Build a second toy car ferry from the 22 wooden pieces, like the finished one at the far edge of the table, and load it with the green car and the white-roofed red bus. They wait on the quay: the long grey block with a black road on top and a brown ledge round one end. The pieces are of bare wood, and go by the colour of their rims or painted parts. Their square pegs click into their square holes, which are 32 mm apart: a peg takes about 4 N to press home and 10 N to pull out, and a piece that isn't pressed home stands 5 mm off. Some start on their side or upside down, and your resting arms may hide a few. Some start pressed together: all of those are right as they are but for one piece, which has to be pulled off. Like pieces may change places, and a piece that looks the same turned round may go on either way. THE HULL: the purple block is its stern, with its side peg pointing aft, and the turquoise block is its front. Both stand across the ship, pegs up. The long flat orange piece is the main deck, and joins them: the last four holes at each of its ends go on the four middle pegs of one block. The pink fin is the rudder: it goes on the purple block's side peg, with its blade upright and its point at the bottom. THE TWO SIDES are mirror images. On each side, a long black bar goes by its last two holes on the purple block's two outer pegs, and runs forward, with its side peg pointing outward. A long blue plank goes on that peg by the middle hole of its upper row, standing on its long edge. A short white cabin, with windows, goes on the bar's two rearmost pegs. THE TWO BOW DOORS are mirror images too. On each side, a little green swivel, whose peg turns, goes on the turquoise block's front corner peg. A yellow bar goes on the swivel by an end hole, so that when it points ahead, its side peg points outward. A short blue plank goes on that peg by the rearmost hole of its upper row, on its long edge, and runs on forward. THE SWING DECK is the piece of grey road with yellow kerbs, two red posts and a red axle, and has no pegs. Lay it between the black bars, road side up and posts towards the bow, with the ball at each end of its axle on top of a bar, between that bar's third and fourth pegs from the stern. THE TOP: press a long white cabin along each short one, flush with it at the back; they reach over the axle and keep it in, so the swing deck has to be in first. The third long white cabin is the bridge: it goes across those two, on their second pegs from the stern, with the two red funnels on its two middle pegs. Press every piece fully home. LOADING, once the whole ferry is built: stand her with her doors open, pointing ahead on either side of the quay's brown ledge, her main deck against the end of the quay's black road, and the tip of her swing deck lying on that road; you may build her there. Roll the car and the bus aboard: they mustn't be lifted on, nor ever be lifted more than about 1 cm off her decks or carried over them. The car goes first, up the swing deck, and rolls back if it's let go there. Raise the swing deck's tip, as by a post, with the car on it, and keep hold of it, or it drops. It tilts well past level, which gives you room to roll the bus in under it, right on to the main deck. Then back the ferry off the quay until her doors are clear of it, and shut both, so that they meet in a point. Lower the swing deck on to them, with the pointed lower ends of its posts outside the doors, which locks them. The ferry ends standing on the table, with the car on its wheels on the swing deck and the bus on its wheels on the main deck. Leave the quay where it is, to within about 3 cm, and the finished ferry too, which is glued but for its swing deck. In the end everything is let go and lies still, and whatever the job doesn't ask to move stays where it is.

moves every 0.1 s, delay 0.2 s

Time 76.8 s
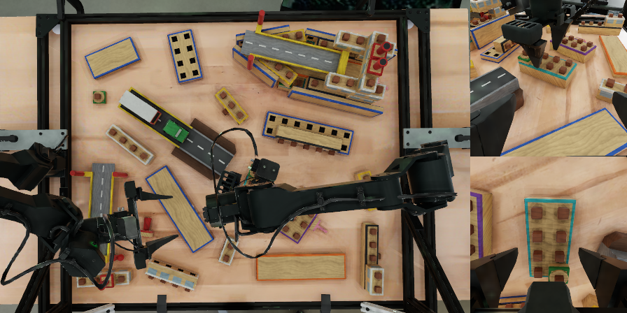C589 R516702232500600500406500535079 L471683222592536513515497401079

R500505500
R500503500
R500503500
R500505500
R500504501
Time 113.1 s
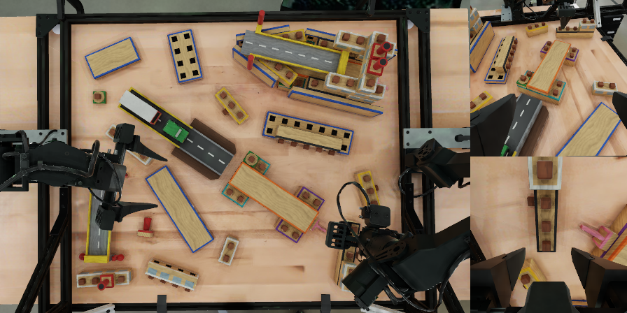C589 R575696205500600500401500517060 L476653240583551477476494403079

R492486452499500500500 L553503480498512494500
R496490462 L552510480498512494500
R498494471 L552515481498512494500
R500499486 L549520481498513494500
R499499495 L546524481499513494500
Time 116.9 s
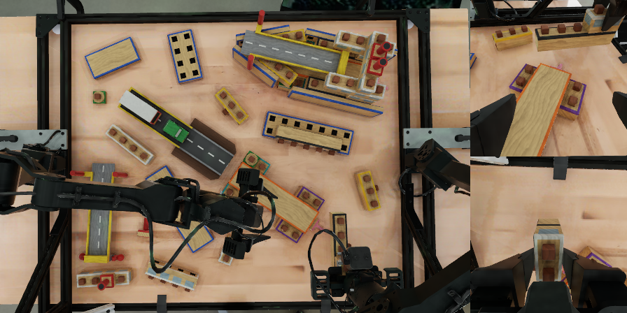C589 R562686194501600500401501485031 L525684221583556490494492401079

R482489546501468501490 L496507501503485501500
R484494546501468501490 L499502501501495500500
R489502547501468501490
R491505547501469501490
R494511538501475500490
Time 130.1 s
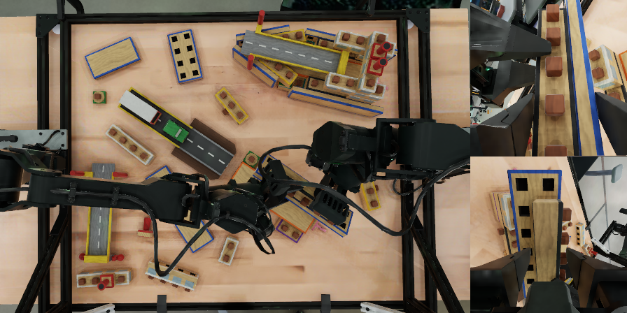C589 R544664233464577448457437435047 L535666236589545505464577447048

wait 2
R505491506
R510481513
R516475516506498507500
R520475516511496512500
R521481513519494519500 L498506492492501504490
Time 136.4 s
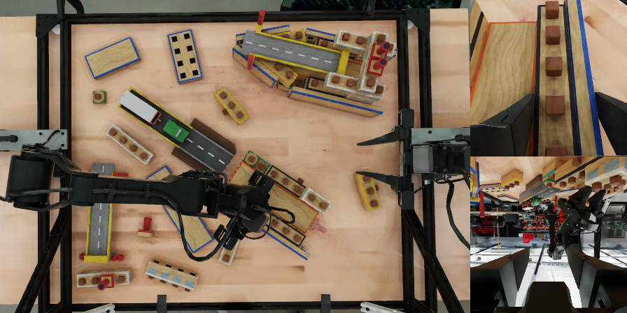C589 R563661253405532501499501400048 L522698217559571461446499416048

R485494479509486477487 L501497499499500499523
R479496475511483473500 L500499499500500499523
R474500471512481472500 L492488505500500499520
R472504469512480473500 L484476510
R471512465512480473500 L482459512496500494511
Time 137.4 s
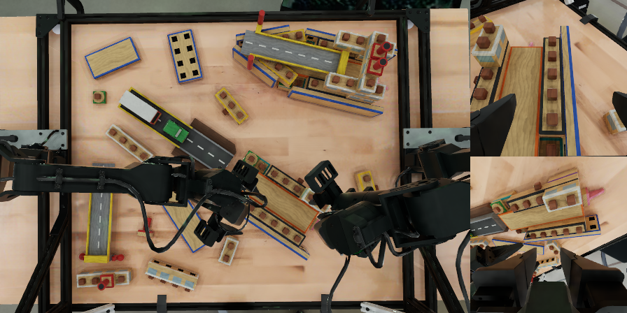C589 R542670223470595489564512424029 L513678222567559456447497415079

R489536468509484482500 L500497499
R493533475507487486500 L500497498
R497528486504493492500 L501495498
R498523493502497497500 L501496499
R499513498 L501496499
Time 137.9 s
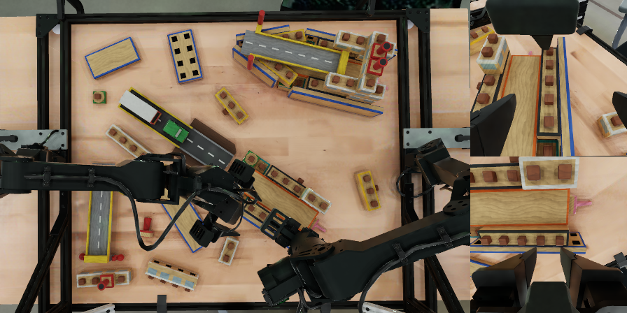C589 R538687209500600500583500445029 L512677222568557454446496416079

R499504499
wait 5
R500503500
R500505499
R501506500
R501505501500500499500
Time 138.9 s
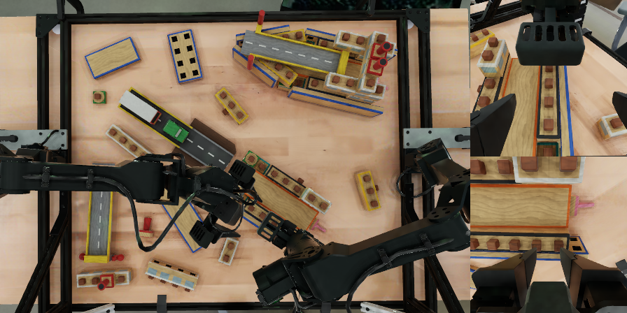C589 R538692209500600500584500445029 L513676222568557454446496416079

R501505501
R501506501
R502507500
R502506501501500498500
R502507501
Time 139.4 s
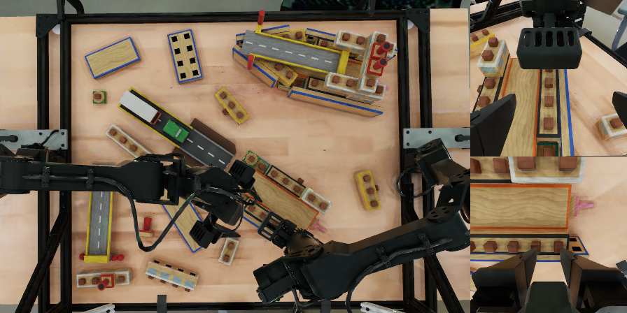C589 R538693209500600499584500445029 L513676222568557454446496416079

R502508501
R502507502501500498500
R502508502
R503509501502500497500
R504510502502500497500
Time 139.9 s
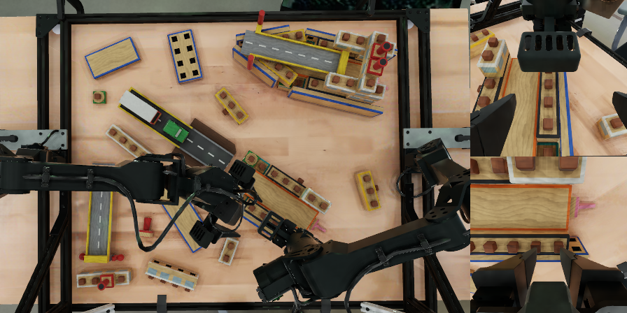C589 R538693209500600499584499445029 L513676222568557454446496416079

R503510502502500497500
R500500500500500500500
R500500500
R501504502
R501504501
R501504501
R501504501
R501490501 L491508497506501506500
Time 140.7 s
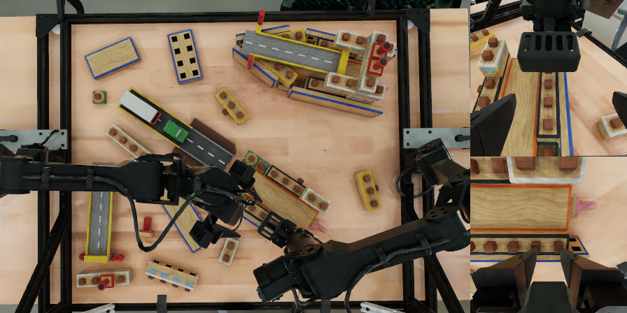C589 R538693209500600499584499445029 L513676222568557454446496416079

R501478502501501499500 L483515494511503513500
R501466513497507507500 L466523492519507520500
R504460524494512514500 L454527493524509524500
R509461531491516519500 L446531497526512525500
R513463534490517519500 L443533501526514524500
R518467536490518520500 L444534506525516523500
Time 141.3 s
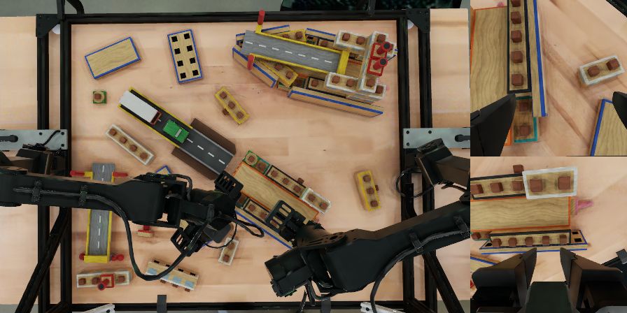C589 R540678217485599494575507434029 L495686218538587470436502423079

R520469537490519522500 L446531509524517522500
R524474537488520524500 L457522510518514517500
R528478537488521525500 L468514508513511513500
R529485535487521527500 L484507504506505506500
R530490533487520528500 L495502502502502502500
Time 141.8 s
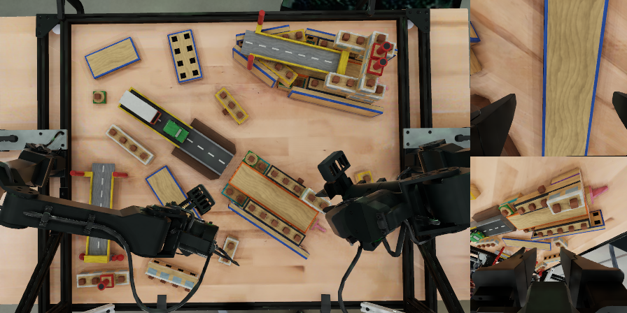C589 R550663235445583487543514411029 L471698221502600498418500443079

R527496531488520529500
R525500528488519529500
R517504523490515525500
R512505518493512521500
R505503508497506511500
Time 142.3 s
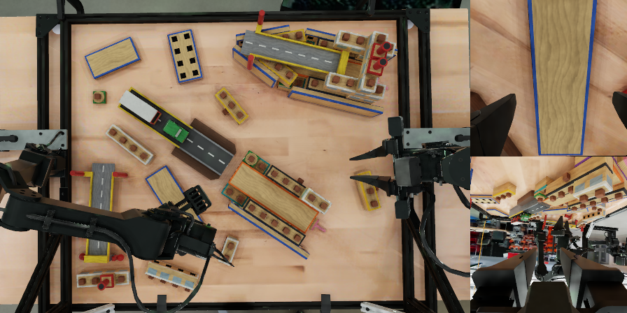C589 R562660251410543498505505400029 L470699222500600500417500445079

R502502503499502503500
hold
hold
hold
hold
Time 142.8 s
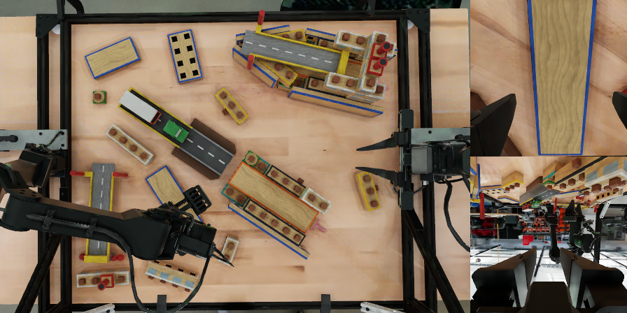C589 R563661252406534501500502400029 L470699222500600500417500445079

hold
L500510500
L500519500
L500525499
L500526499
L500522500
L500517500500499501500
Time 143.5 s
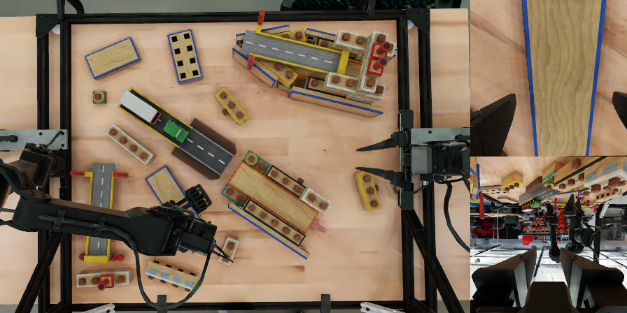C589 R563661252406534501500502400029 L470707222500600500416500445079

L500509500
L500503501
L501500501500500500460
L501500500500500500460
L500500500500500500460
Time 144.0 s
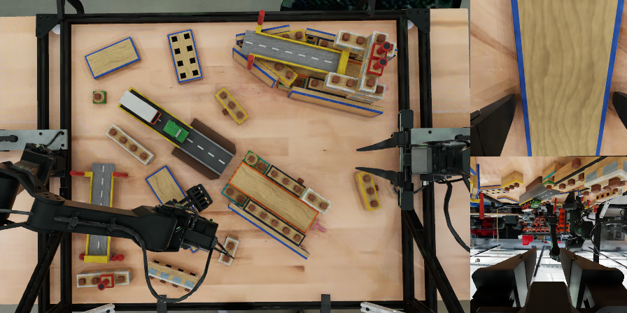C589 R563661252406534501500502400029 L470712222499600500417499445067

L500500500500500500460
L500500500500500500460
L500500500500500500460
hold
hold
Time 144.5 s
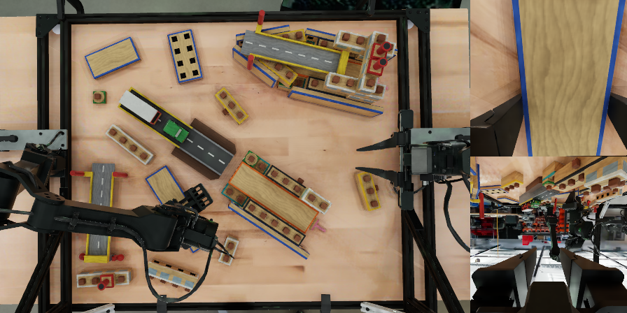C589 R563661252406534501500502400029 L470712222499600500417499445064

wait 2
R496487496502497501516 L500486500
R492476492503494501516 L501472500
R485461486506491502510 L513460489493499493490
R480452482508489502500 L523457479487499488490
R474450479509488502500 L530453473483500484490
R471452478509489503500 L530451471482500483490
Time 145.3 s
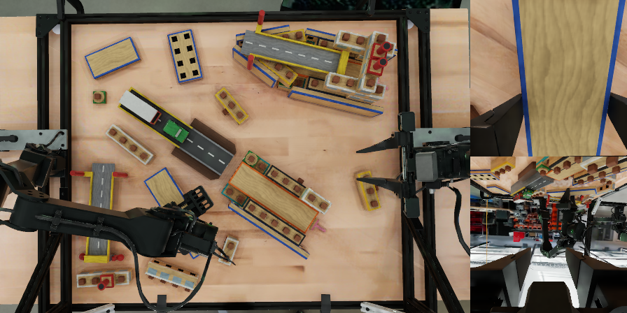C589 R558647247406532492511509401043 L474698218507599491417501444064

R468456475509488503500 L528446472482501482490
R467457473508488504500 L524444474483502483490
R464461471508489504500 L520442477483503484490
R463463467508489504500 L516440478484504484490
R462468466508489504500 L512438480484504484490
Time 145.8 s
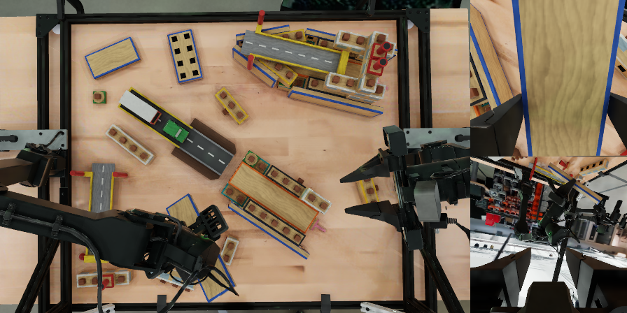C589 R543625234407529478529525408044 L488672204534586463417509445064

R461473464508489504500 L508438481485505484490
R462475461507489505500 L504436484485505484490
R462478459507489505500 L500437486486505485490
R462482457507490505500 L498449490490505488490
R463486455507490505500 L497461494493504490490
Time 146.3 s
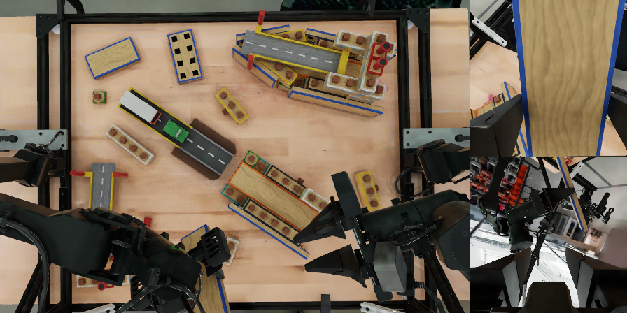C589 R523613215411527464544539419044 L492642195551562440417518448064

R466491453507490505500 L498481497496502495490
R468495452507490505500 L499493499
R475496461505492505500 L500499500
R481499471503495504500
R491500485502497502500
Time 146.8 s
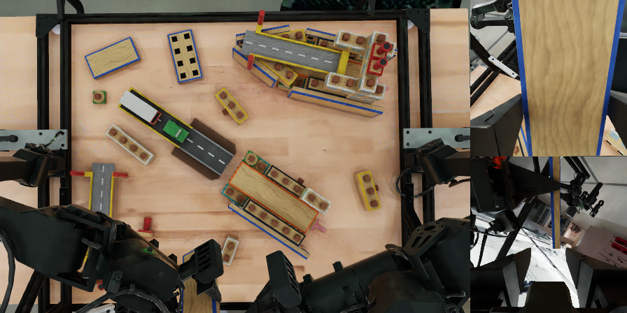C589 R507609191416524451553552433044 L492632194554553435417522449064

R497499496
hold
hold
hold
R493503496
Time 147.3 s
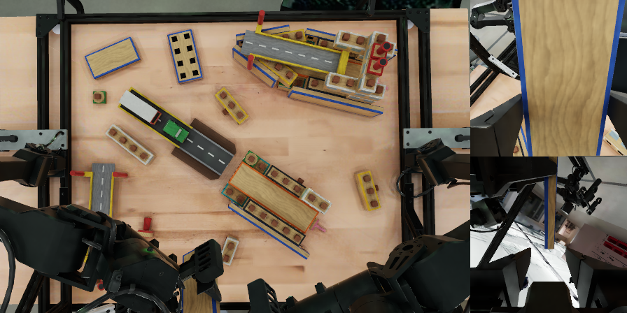C589 R505609188417523450554554435044 L492632194554553435417521449064

R485505491
R481506488
R480505488
R483503491
R486503492
R492501496
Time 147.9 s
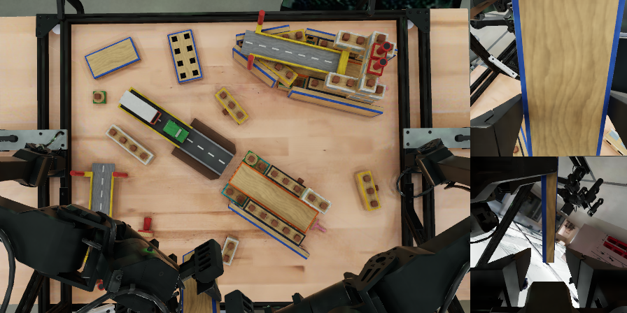C589 R496612183417523449554554436044 L492632194554553435417521449064

R497501499
R500500501500501500460
R500499501499501500460
R500500500500500500470
R500500500500500500486
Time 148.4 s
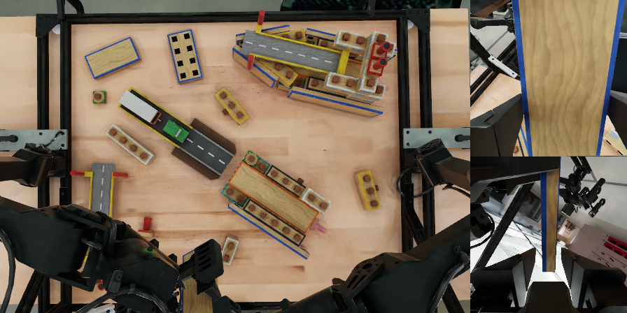C589 R494612181417523450554554435016 L492632194554553434417521449064

R501500499500500500486
R500500500500500500486
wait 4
L500501500500500500517
L500499500500500500517
L500500500500500500515
hold
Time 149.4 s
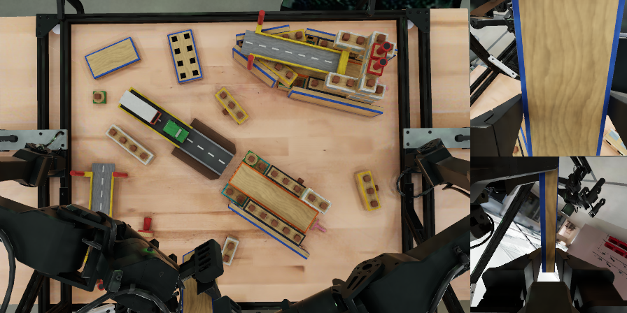C589 R494612181417523450554553435016 L492632194554553434417522449077

hold
hold
hold
L492493508
L485487517
L479490528501493505500
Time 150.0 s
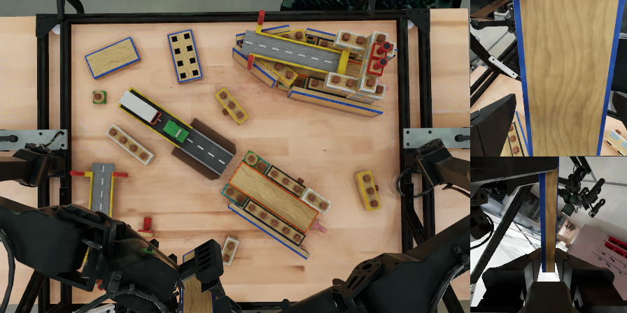C589 R494612181417523450554553435016 L491632194554553435417521449079

L475496532501486509500
R502504514498504496490 L475509536501476514500
R504509527497507492490 L476519537501470517500
R508516544495512488490 L488527534501466516500
R512519555493516486490 L499531529501465515500
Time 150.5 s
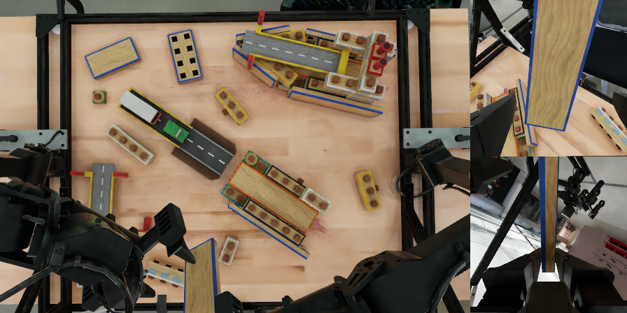C589 R495614186416527453554549432016 L479632210560564452432509427079

R517522560492518485490 L511535523501464512500
R520524559492518485490 L518536519501464510500
R524524557492519486490 L523539515502463506500
R526525554492519486490 L525538513503462503500
R529528552492520486490 L523537510503463498500
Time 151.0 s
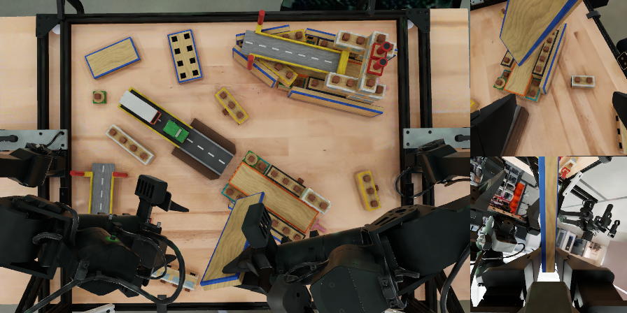C589 R504624215414544475539528413016 L483649222564577494487503401079

R531530550492520486490 L521534510504463494500
R528539546491521484490 L522530506504464488500
R524545542490521482490 L523526503505466484500
R517554535489521478490 L532521495505472482500
R511558530489520476490 L541517490505476481500
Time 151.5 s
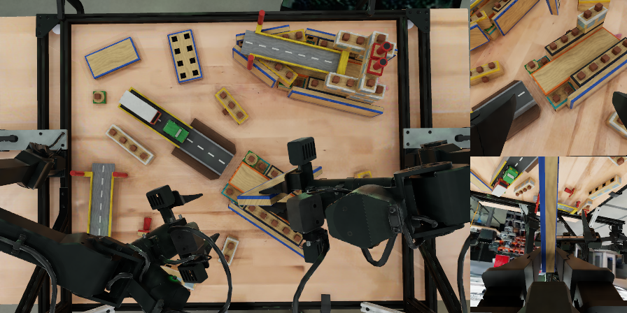C589 R517641240424565498510509401016 L494665226563566541549507413079

R506563525489519474490 L547515487503484485500
R504563521489519473490 L548514487502490490500
R507563519488520472490 L549516489501493493500
R511562519488521472490 L547520490501494494500
R515559517490522472490 L538520494501495495500
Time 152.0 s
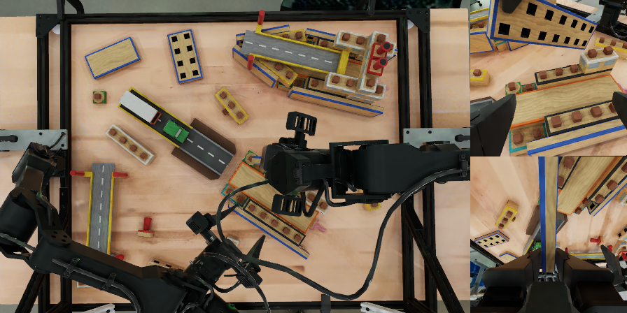C589 R522671253462592505475495403016 L517674220563548561570499429079

R518555515491522473490 L529517497501496496500
R511545507494515481490 L515509499501498498500
R504537499496509489490 L505503500
R497529493499503496490
R495527492
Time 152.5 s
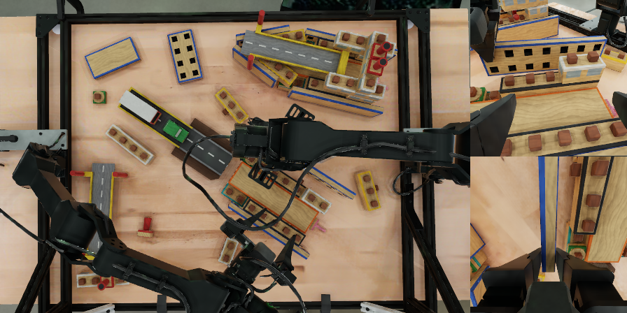C589 R528695258499600500446500416016 L529681218562544565574496433079

R496515495
R499505498
hold
hold
hold
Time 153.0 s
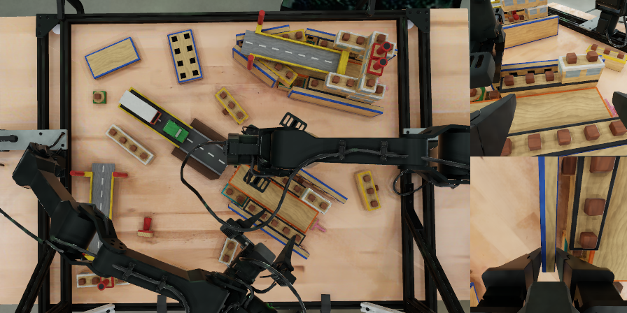C589 R527702256501600500445500416016 L529681218562544565574496433079

hold
R498500499499500501490
R497501498
R497502498
R497501497
R498503498
R499504499
